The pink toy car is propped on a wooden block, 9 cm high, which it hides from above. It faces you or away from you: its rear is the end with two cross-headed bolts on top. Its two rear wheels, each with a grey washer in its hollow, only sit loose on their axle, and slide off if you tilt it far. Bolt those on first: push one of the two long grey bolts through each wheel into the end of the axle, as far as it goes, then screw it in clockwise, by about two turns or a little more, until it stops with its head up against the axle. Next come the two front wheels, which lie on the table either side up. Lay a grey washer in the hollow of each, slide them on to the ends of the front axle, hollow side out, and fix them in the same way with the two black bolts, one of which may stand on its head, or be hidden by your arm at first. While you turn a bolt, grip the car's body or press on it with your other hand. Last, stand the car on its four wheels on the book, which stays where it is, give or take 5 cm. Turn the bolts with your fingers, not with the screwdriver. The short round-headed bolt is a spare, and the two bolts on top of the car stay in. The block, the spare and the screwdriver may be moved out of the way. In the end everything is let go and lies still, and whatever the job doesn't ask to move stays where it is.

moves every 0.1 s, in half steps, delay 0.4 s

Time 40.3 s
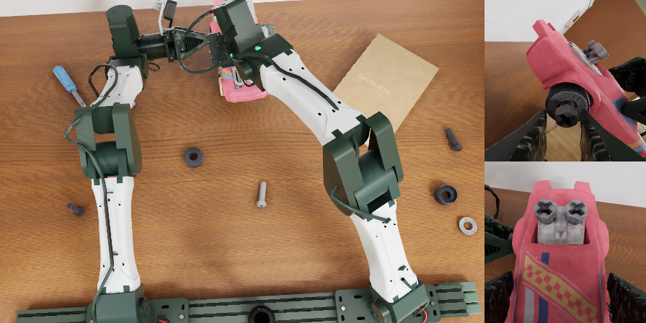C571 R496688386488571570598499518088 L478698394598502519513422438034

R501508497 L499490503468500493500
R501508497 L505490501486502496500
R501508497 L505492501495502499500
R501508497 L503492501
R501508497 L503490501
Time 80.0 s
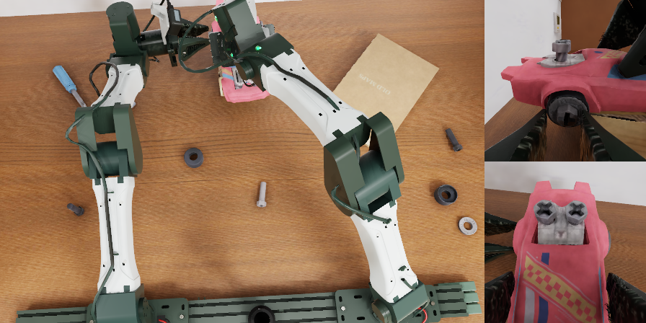C571 R497687386489571570599500516086 L478695395598502519519486403034

R496510498 L495518496428500486500
R496510498 L500518496459500493500
R496510498 L504514495479502496500
R496510498 L507512496487502498500
R496510498 L504512495489502497500
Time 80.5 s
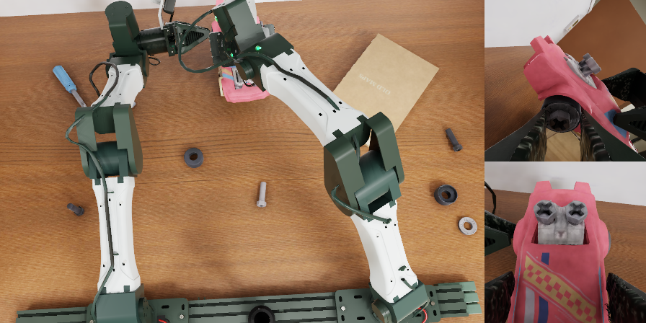C571 R497687386489571570599500516086 L478695395598501520514424436034

R496510498 L502514496490502499500
R496510498 L502514496490502499500
R496510498 L502514496493502500500
R496510498 L501510497
R496510498 L502510496
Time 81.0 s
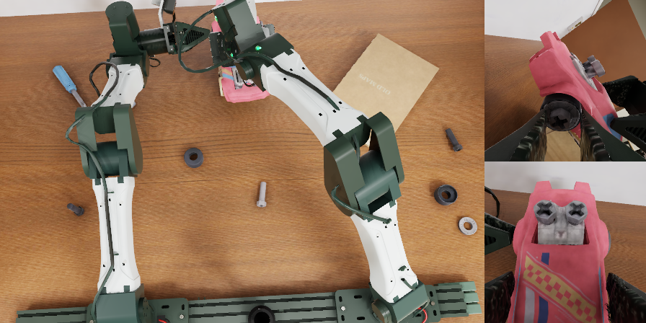C571 R497687386489571570599500516086 L479695395598501519512418444034

R496510498 L501510497
R496510498 L501508497
R496510498 L501508497
R496510498 L501506497
R496510498 L501506497
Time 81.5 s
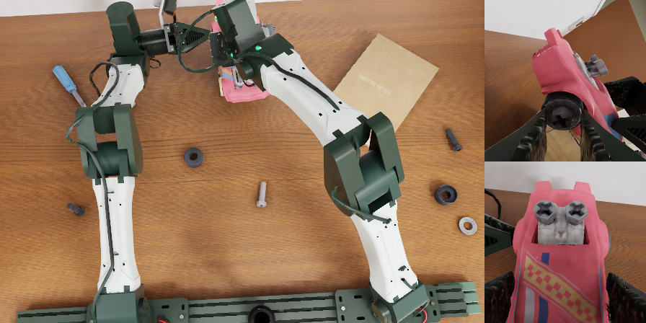C571 R497687386489571570599500516086 L479696395598502519512417446034

R496510498 L501506497
R496510498 L499506498
R496510498 L500506500
R496510498 L500506500
R496510498 L500504500
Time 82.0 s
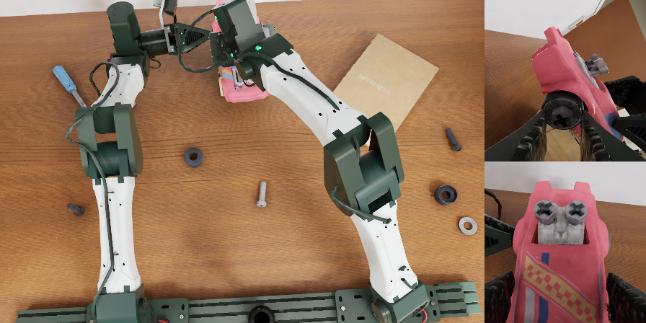C571 R497687386489571570599500516086 L479696395598502519512417446034

R496510498
R496510498
R496510498
R496510498 L488500503500498500500
R496510498 L475500505500494500500
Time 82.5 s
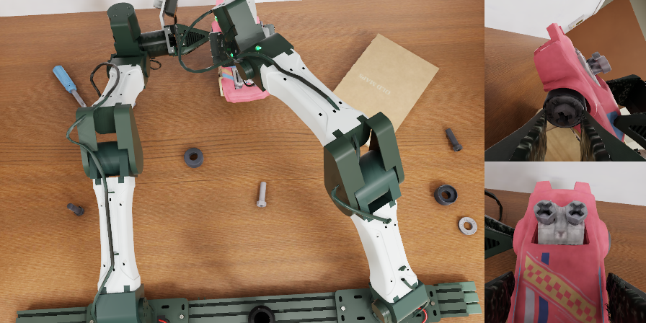C571 R497687386489571570599500516086 L479697395598502519512417446034

R496510498 L461500509500492500500
R496510498 L454500508500490500500
R496510498 L448500509500490500500
R496510498 L448500509499490498500
R496510498 L456498507500492500500
R496510498 L466498506495492499500
R496510498 L470496504497494499500
R496510498 L468492505500494500500
R496510498 L466492506497494499500
R496510498 L468490505500494500500
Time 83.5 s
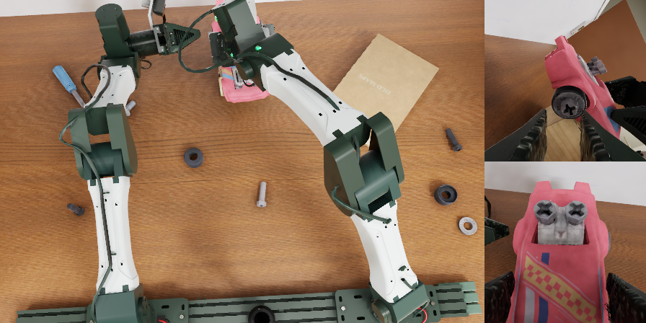C571 R497687386489571570599500516086 L472696396597502523514417446034

R496510498 L474488503
R496510498 L481488504
R496510498 L483490503
R496510498 L485490502
R496510498 L483488503
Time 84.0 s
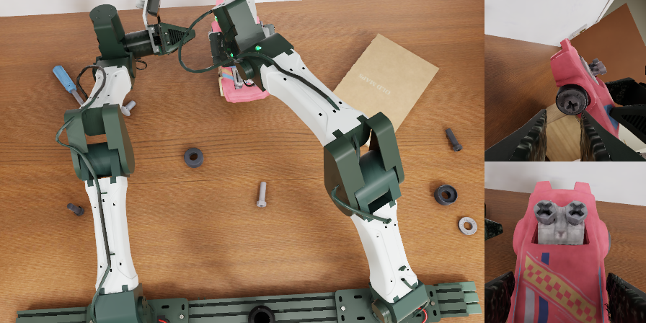C571 R497687386489571570599500516086 L469696396597502524515417447034

R496510498 L485490502
R496510498 L489490502
R496510498 L496490500
R496510498 L500490500
R496510498 L503490501
R496510498 L503490501
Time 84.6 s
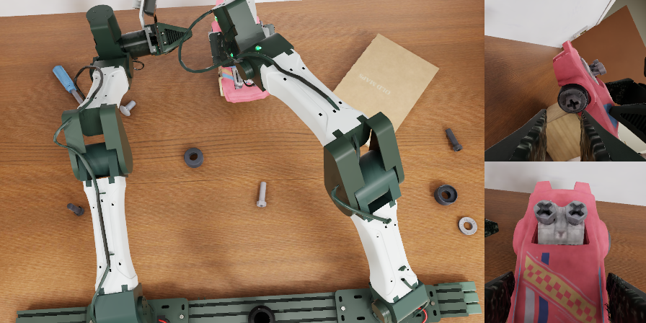C571 R497687386489571570599500516086 L467697397597502526515417447034

R496510498 L503490501
R496510498 L503490501
R496510498 L503490501
R496510498 L503490501
R496510498 L500490500
R496510498 L500490500
R496510498 L500492500
R496510498 L500492500
R496510498
R496510498
R496510498
R496510498
R496510498
